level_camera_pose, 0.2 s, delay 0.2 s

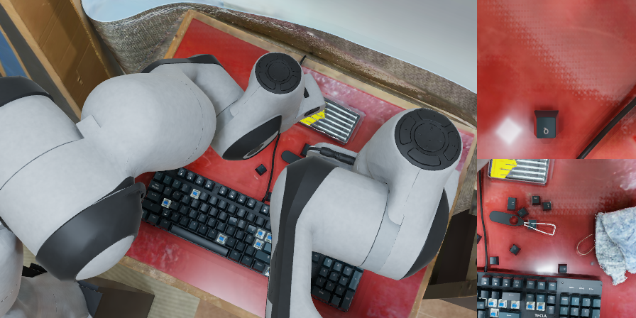R 185 863 165, -2 100 0, 94 2 -34, 78. L 58 1100 333, 0 100 0, 92 0 39, 24. Camera 1166, 0 97 24, 100 0 0
R546716291498600500594502466078 L515775333500600500592500539024

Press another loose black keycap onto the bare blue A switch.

L514776333500600500592500539026
